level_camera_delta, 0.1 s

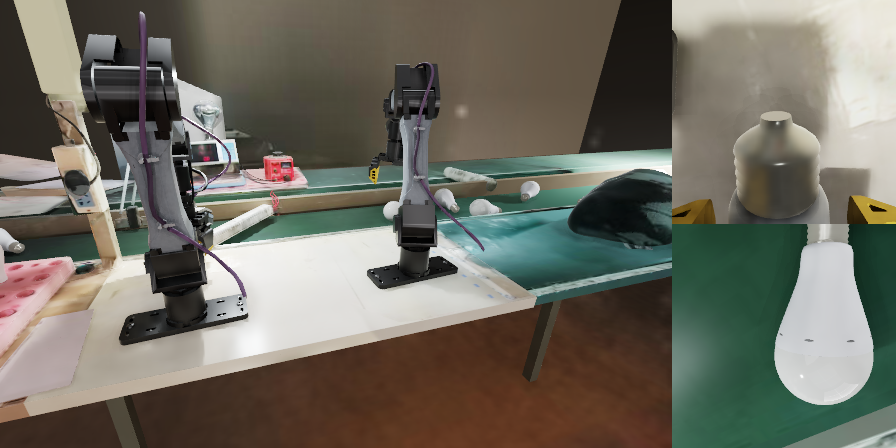R 181 260 1023, -5 100 5, 96 6 -26, 93. L -317 318 618, 4 100 -8, 100 -4 0, 47. Camera 366, 0 37 93, 100 0 0

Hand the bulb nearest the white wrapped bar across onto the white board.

R511511494493501494501 L492529490497504504495
